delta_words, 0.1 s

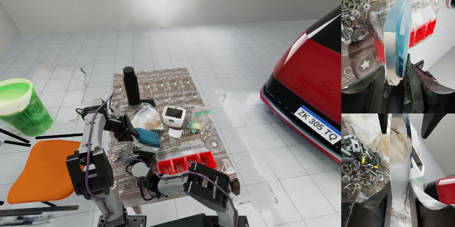R -93 704 401, -20 5 98, 57 -81 15, 22. L -154 660 432, 64 71 30, 69 -70 18, 38. Camera 867, 3 75 66, 100 -3 0

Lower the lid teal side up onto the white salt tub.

R right 8 up 5 away 8 cw 1 tipright 1 close 22 L left 16 up 25 near 1 tipaway 0 open 1
